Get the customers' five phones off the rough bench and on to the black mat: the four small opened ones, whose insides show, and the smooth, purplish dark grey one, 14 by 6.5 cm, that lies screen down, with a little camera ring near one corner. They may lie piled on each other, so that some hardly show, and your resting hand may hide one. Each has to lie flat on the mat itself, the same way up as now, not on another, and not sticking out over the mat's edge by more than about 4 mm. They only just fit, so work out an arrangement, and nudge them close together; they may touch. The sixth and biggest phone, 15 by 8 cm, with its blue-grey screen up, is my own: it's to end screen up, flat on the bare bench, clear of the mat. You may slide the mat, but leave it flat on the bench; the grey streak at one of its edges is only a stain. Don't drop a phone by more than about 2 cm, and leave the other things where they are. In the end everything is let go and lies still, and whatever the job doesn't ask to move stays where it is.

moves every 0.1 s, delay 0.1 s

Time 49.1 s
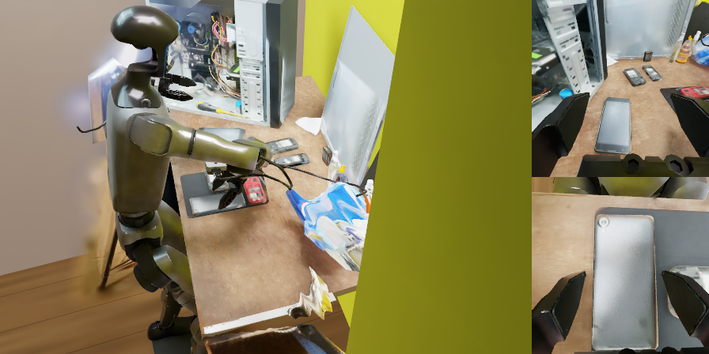C539 R467725502443580484473500596077e488665472 L448688580597525497498497400082e396698545

R497465501
R497464501
R496476502
R497488503e501489501
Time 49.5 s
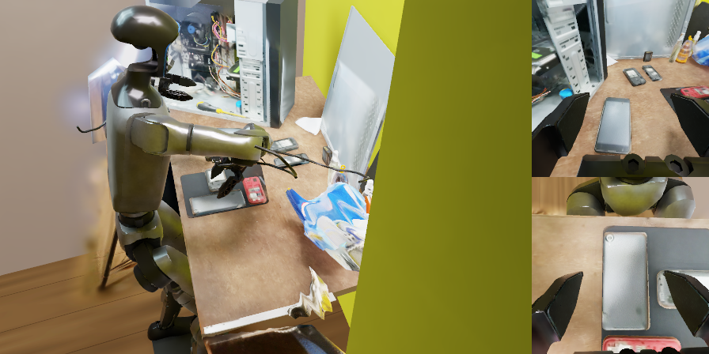C539 R466714502442580483473501596080e490658470 L448688580597525497498497400082e396698545

R498496503e501494503
R500497502
R499498502
R500498503
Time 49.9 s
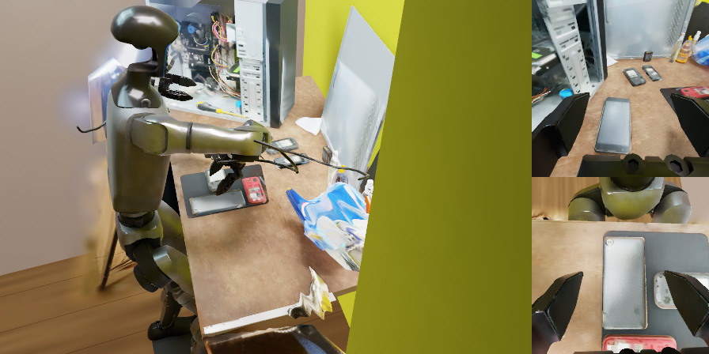C539 R466714502441579483473501596080e490656470 L448688580597525497498497400082e396698545

R500498503
R500499502
hold
hold
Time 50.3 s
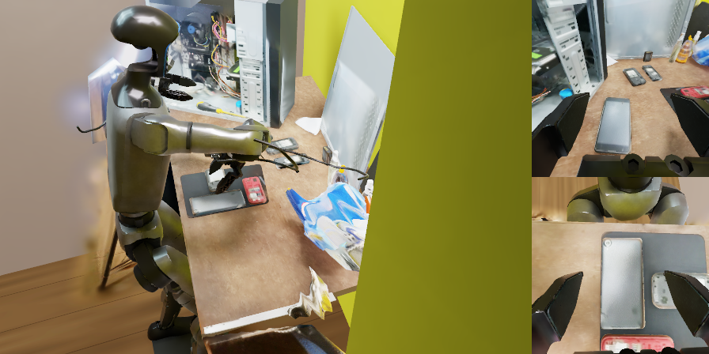C539 R466713502441579483473500596080e490654469 L448688580597525497498497400082e396698545

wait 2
R508497486498499498500e501493493
R522490457492497494500e500478478
R529481433488495492500e497467466
R520482437489495495500e494472469
R506491463493496499500e496486483
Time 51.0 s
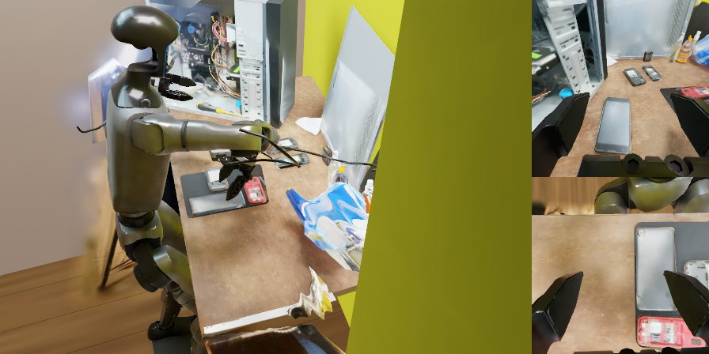C539 R475707485449582475472512595080e489648463 L448688580597525497498497400082e396698545

R499499485496497501500
R499501494
R500501497
R500501497
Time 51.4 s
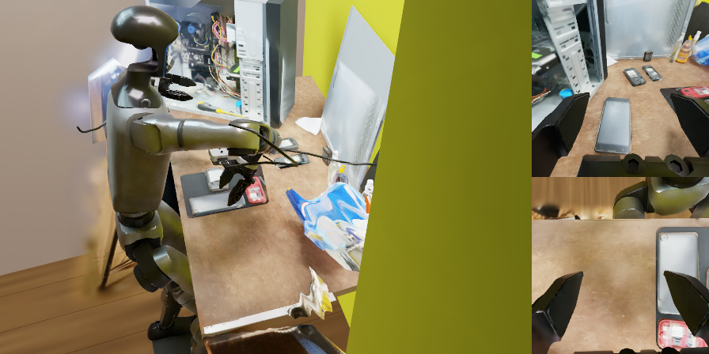C539 R475707482449581471470515594080e489646460 L448688580597525497498497400082e396698545

R500501497
R500500498
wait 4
L501500500e500500500
L504500501499500499500e502501501
L508501503498500497500e504502501
L513501504496499495500e507503502
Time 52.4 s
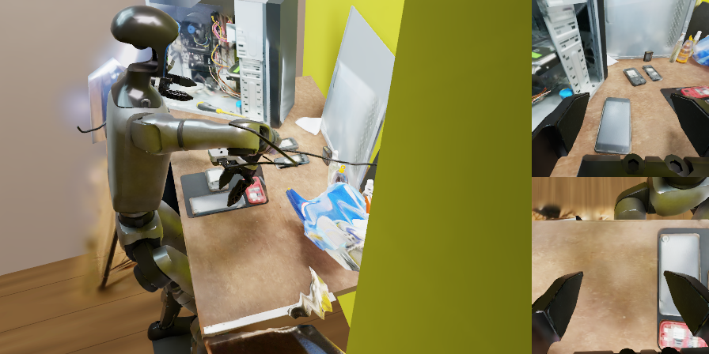C539 R474707482449581471470515594080e489646460 L449688580597524498499496400082e397699545

L518501505495499494500e509503503
L524501505493500493500e511504504
L528503505492500492500e513504505
L532504504491499492500e515504505
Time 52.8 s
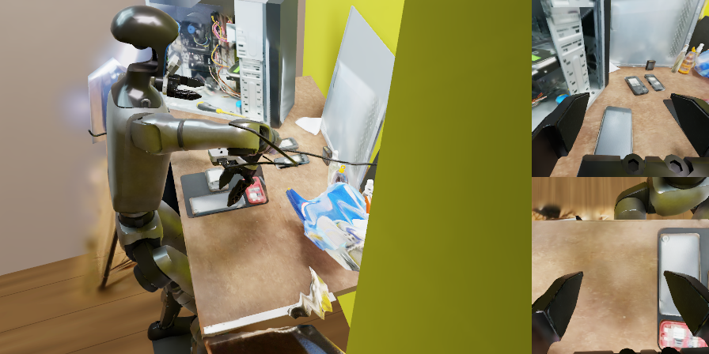C539 R474707482449581471470515594080e489646460 L456689583599517499501489401082e401700546

L536504503490499492500e517504504
L540505501488500493500e519504506
L544507499487500494500e520503506
L547508495486501496500e521503506
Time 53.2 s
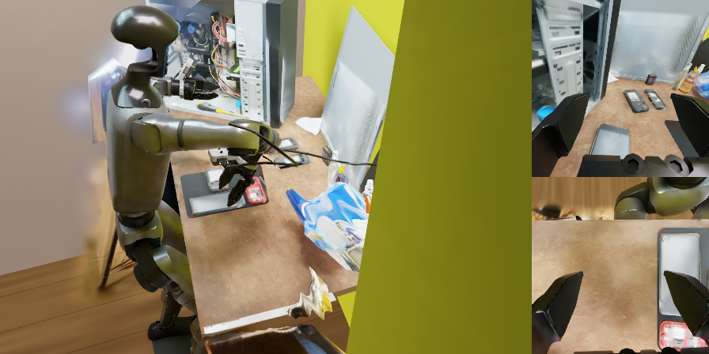C539 R474707482449581471470515594080e489646460 L470692585600509500503476403082e407701548

L550509491486501497500e523502506
L552510487487501499500e524501506
L554512483487502501500e525500505
L554513477488503503500e527499505
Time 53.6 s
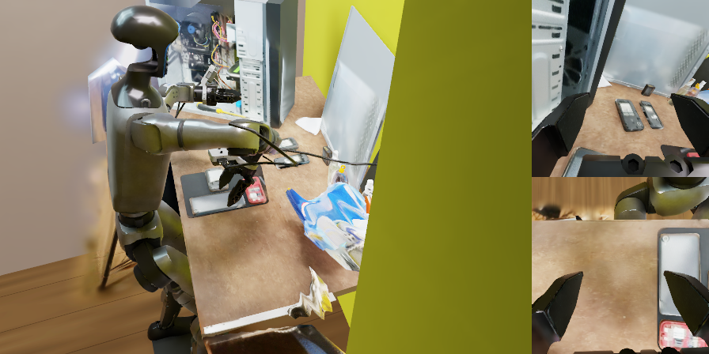C539 R474707482449581471470515594080e489646460 L487696582600509500504461408082e415702550

L553514473489503506500e527498505
L551514468491503508500e527497504
L548515464493504510500e527495504
L544517462495504512500e527494503
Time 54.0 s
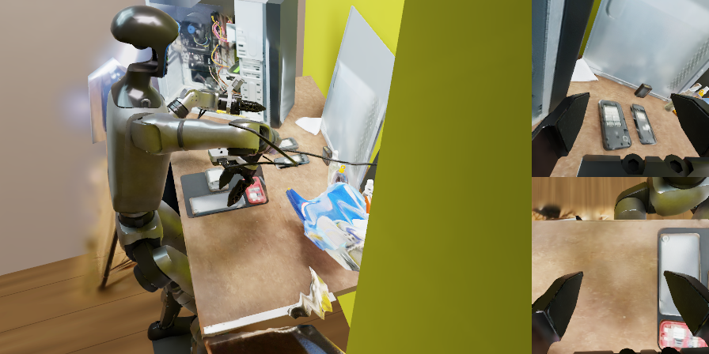C539 R474707482449581471470515594080e489646460 L504702573598520497507451413082e425701551

L540517460497504514500e527493503
L535517461500504515500e526492502
L529518461503504515500e525491502
L524518465506503515500e523491501
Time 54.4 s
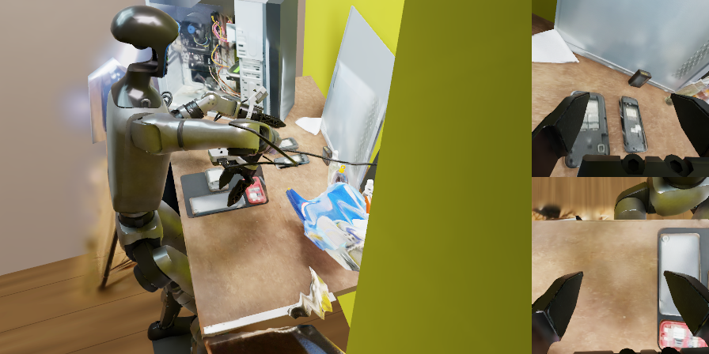C539 R474707482449581471470515594080e489646460 L516710561592538495515453413082e433699552

L519516468508502515500e523490501
L515513473510501515500e522489500
L511512477511501514500e521489500
L508510482512501513500e519489500
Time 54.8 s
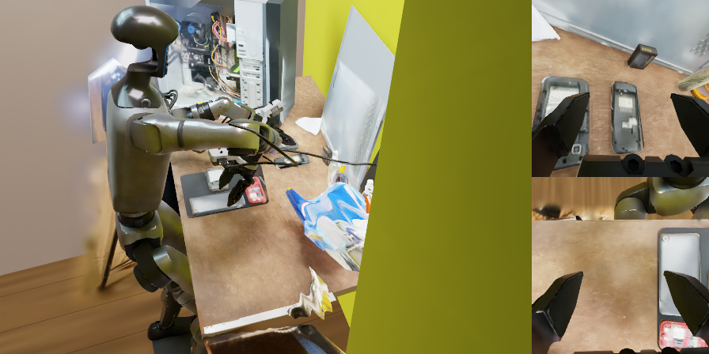C539 R474707482449581471470515594080e489646460 L520717553583556501523468408082e440696552

L506509486513501512500e518489499
L504505491514500510500e516489499
L503503494513499508500e514490499
L503500495512499507500e513491499
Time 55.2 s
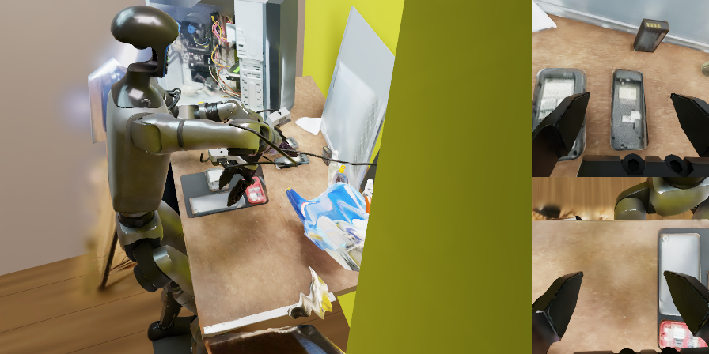C539 R474707482449581471470515594080e489646460 L520723550573568512527488404082e445693552

L504497498511499505500e512491499
L504495499509500503500e510492499
L504494498506500501500e508494499
L505492499504500500500e506495499
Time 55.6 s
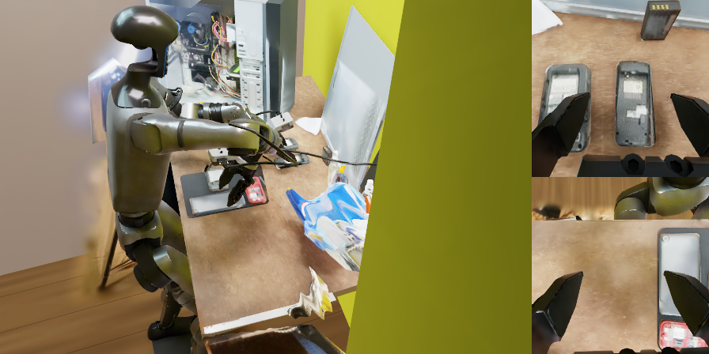C539 R474707482449581471470515594080e489646460 L519724551567571521529501404082e448691552

L507490498e506495500
L507489498
L507490496500501497500
L507489497500501497500
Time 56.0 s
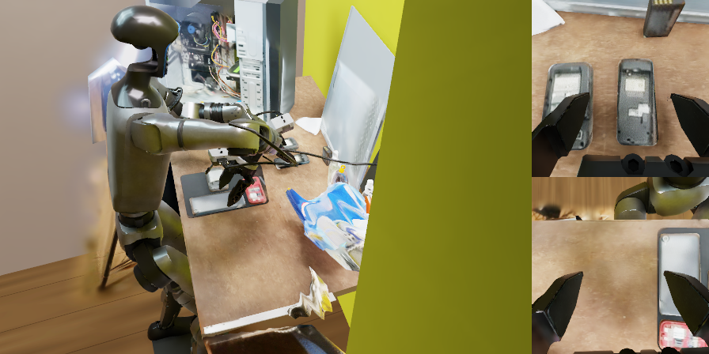C539 R474707482449581471470515594080e489646460 L519724551566571523529503404082e448690552

L506491497
L504494498
L501498499
hold
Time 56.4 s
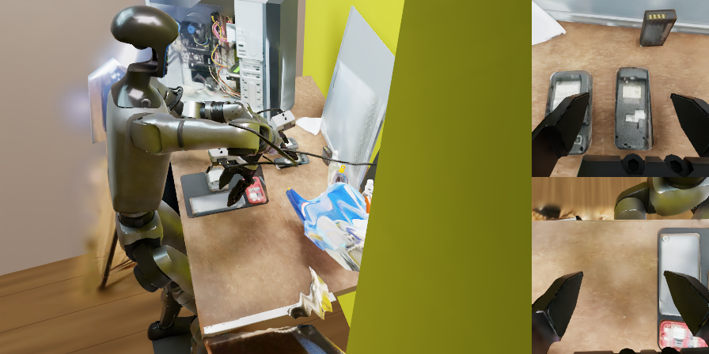C539 R474707482449581471470515594080e489646460 L521722551568570522529503404082e449690552

hold
hold
hold
L501506499500500500482
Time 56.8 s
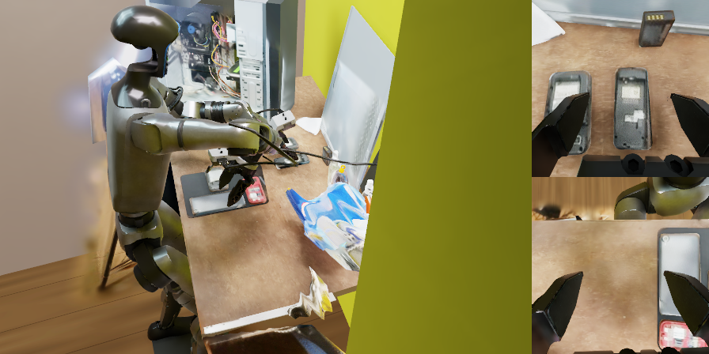C539 R474707482449581471470515594080e489646460 L521722550568570522529502404082e449690552

L503511498500500499482
L504516498501499499491
L502517500
L500519502
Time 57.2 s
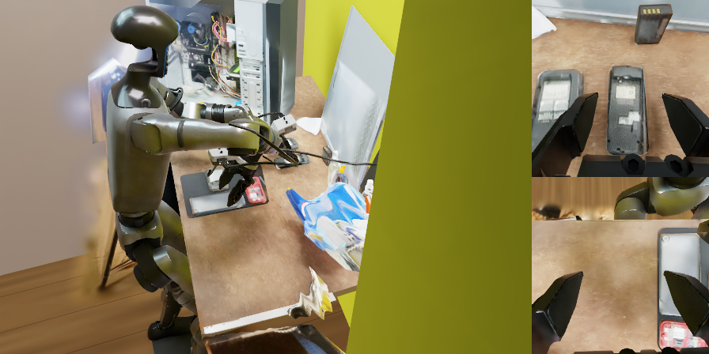C539 R474707482449581471470515594080e489646460 L522727549569569521528501404065e449690550

L499516503
L499513502
L498511501
L498508501
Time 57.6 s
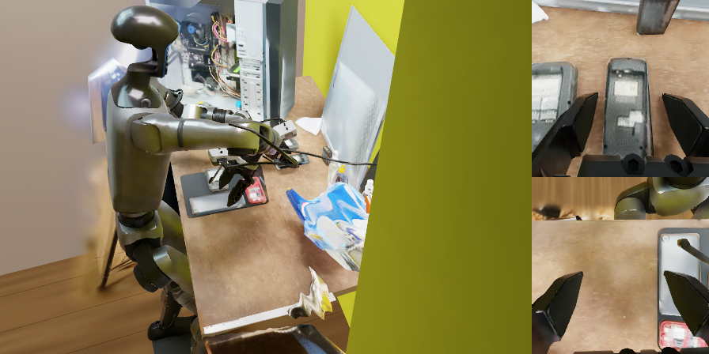C539 R474707482449581471470515594080e489646460 L522730549569569522529502404065e449691550

L499505502
L499503501
L499502501
hold
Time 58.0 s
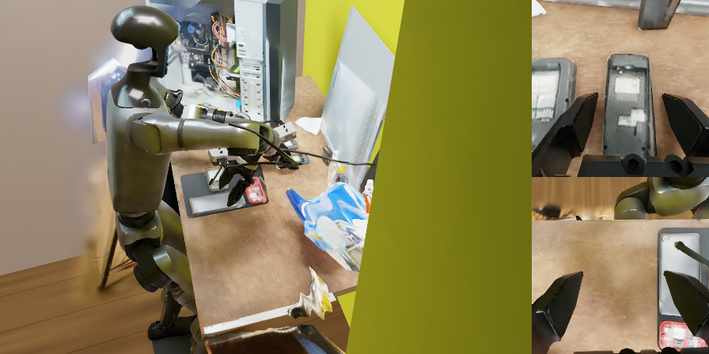C539 R474707482449581471470515594080e489646460 L522731549569569522529502404065e449691549

hold
L499501501500500500468
L499501500500500500468
L499501500500500500483
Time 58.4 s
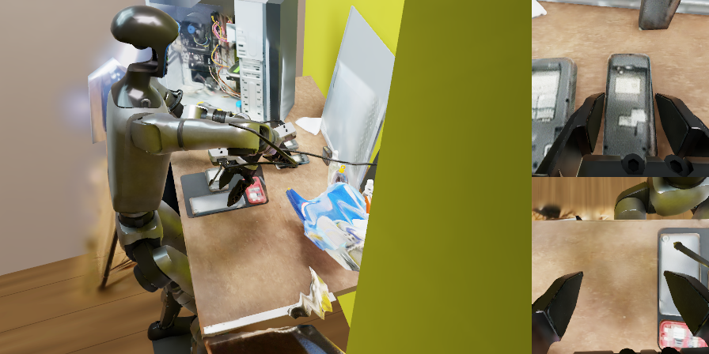C539 R474707482449581471470515594080e489646460 L522731549569569522529502404044e449691549

L499501501500500500490
L500501500500500500490
L499501501500500501490
L499496501
L499491500
L500485500
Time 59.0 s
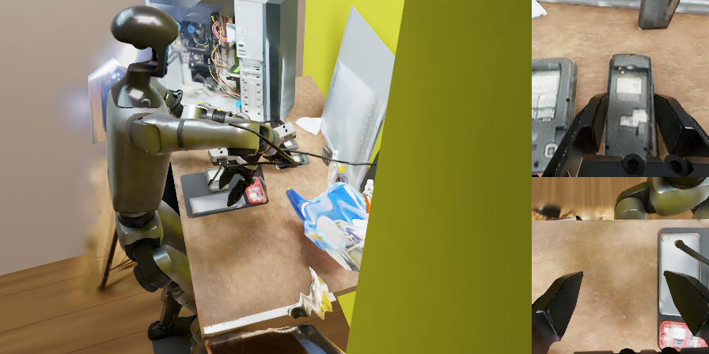C539 R474707482449581471470515594080e489646460 L521731550568570523529504404044e449691550

L502480499
L503478499
L504478499
L503478499
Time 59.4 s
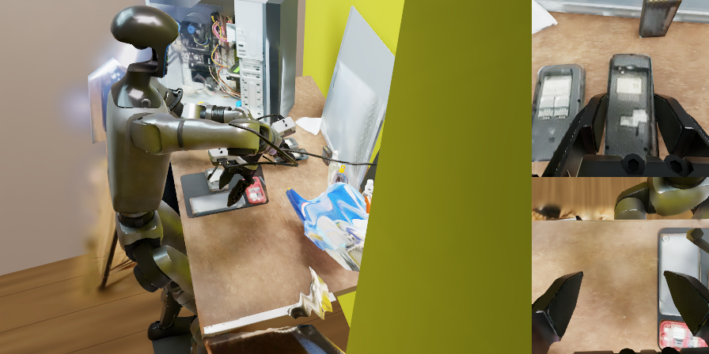C539 R474707482449581471470515594080e489646460 L521725550568570523529504404044e449690551

L503478499
L503478499
L503480499
L502486499
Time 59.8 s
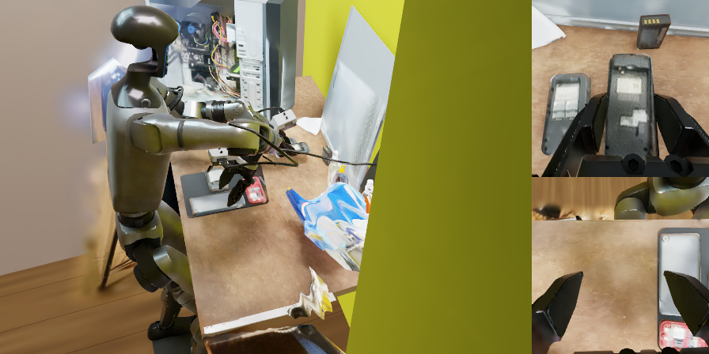C539 R474707482449581471470515594080e489646460 L521719550567570523529504404044e450689551

L502491499
L503494499
L503495499
L503495499
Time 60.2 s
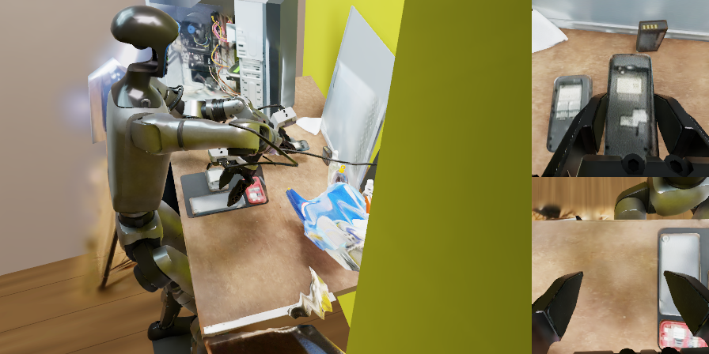C539 R474707482449581471470515594080e489646460 L521718549568570523529503404044e450689552

L502496500
L501497500
L501498500
hold
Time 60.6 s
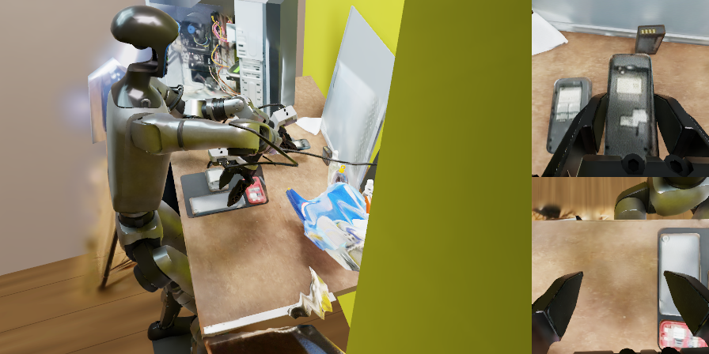C539 R474707482449581471470515594080e489646460 L522717549568570522529502404044e450688552

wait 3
L498501500e498502501
L493504499501500499490e493506502
L485508498502501499490e486511503
L476511495503501499490e479516504
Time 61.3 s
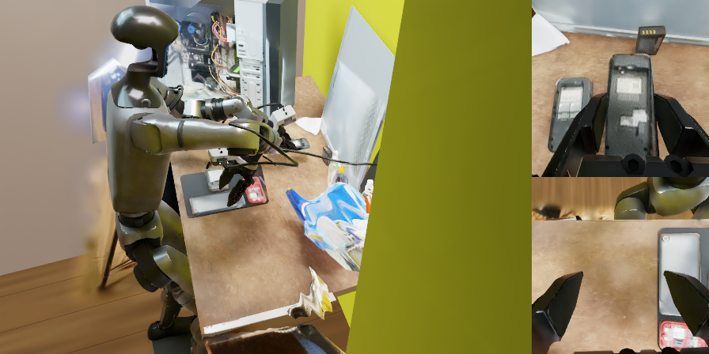C539 R475707482449581471470515594080e489646460 L518719550569569524529504404044e447691553

L470511490503502499490e473517504
L464510486502502499490e469518504
L460509482501503499490e465517503
L456507479499504499490e463515502
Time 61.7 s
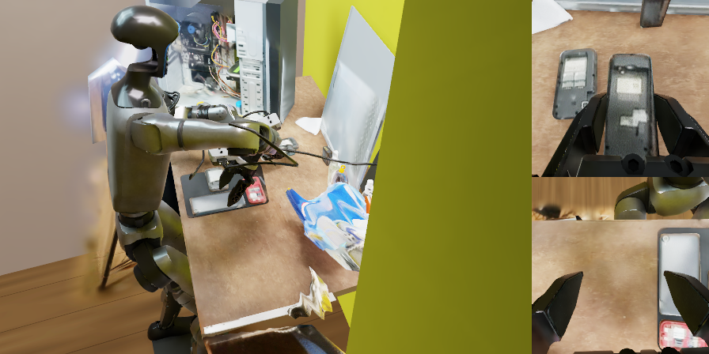C539 R475707482449581471470515594080e489646460 L505723546569568524527507404044e436696554

L455504478498504499490e463512502
L457501477497504499490e465509501
L462499478497503500490e470506500
L469499482497503501490e476504499
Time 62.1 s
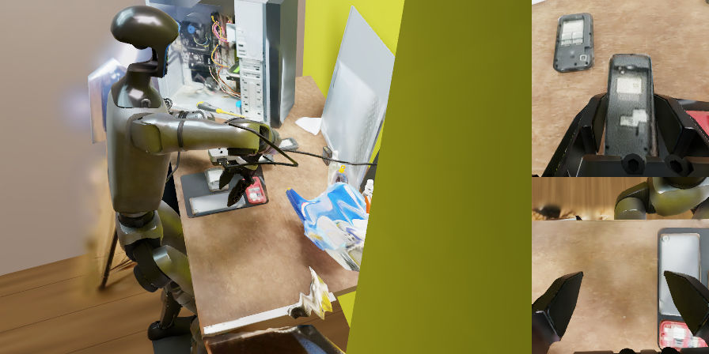C539 R475707482449581471470515594080e489646460 L492724540570568521524505403044e426699555

L478500487497502501490e484502499
L487502493e490501499
L493503496
L495504497
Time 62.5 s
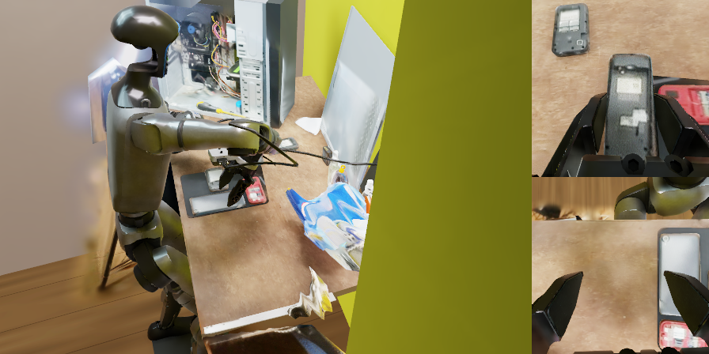C539 R475707482449581471470515594080e489646460 L488722538571568518522503403044e422700555

L495505498
L495505498
L495505497
L497504498
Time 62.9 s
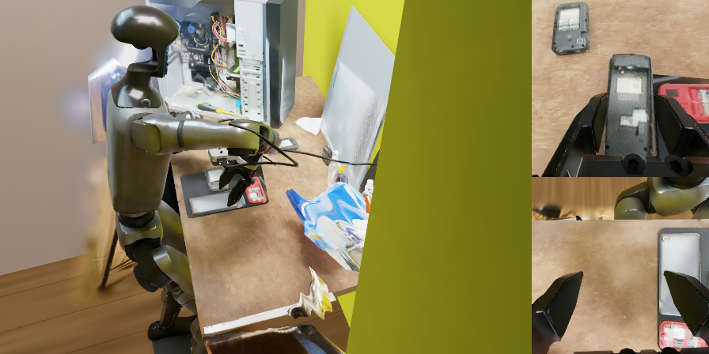C539 R475707482449581471470515594080e489646460 L487723538571569518523503403044e421700555

L498502498
hold
hold
hold
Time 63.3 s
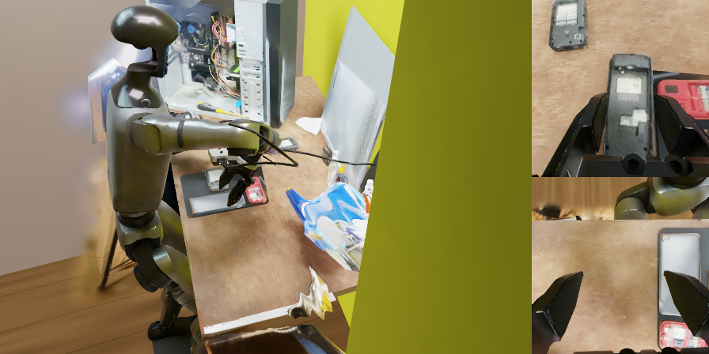C539 R475707482449581471470515594080e489646460 L486724537570569518522502403044e421700555

hold
L499506501
L499512501499499500490
L499512503
L500511503
L501511502
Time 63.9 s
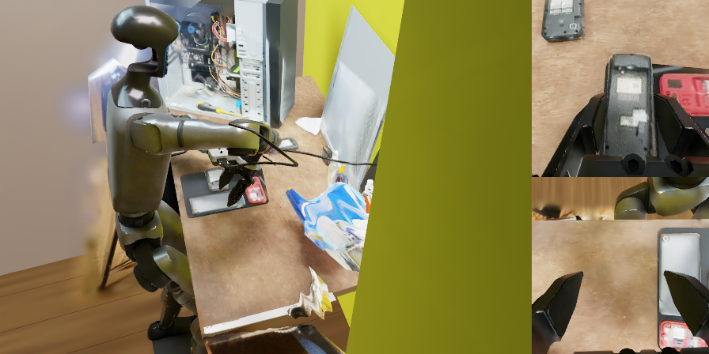C539 R475707482449581471470515594080e489646460 L486727537570570516523500403044e419700554

L501509503
L501506503
L500503502
L500503502
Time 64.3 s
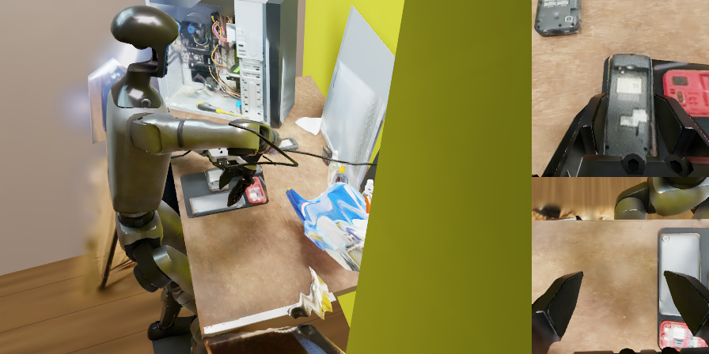C539 R475707482449581470470515594080e489646460 L486730537570570517523500403044e418700554

L500502502
L500501502
L500501502
L500502502
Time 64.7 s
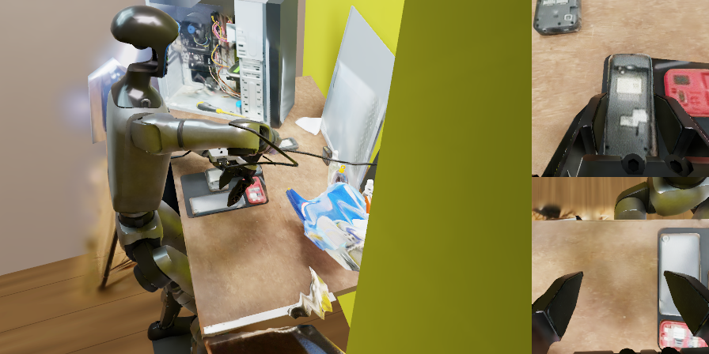C539 R475707482449581470470515594080e489646460 L486730537570570517523501403044e418700554

L500502502501500501514
L500501501501500501511
L500500501501500500507
hold
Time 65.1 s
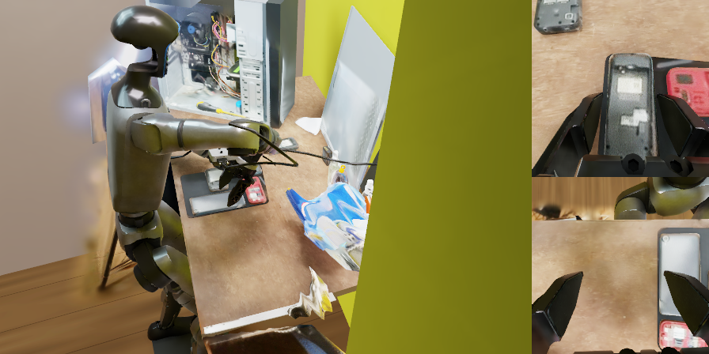C539 R475707482449581470470515594080e489646460 L486731537569570518523501403055e418700554

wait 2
L500496500
L500493500
L500488500
L500485499
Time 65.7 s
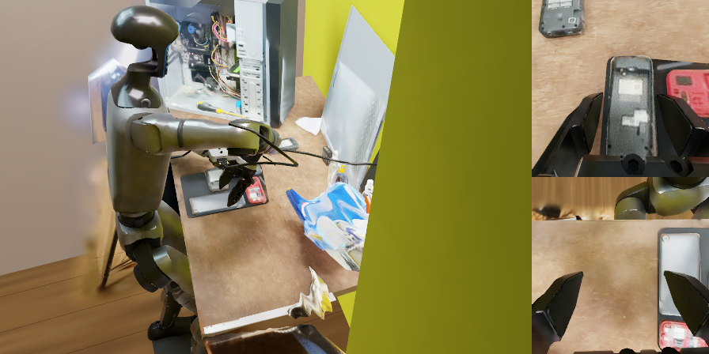C539 R475707482449581470470515594080e489646460 L486729538570569519523503403055e419700554

L500488499
L500487499499500501522
L500486499499500501522
L500483498498501500512
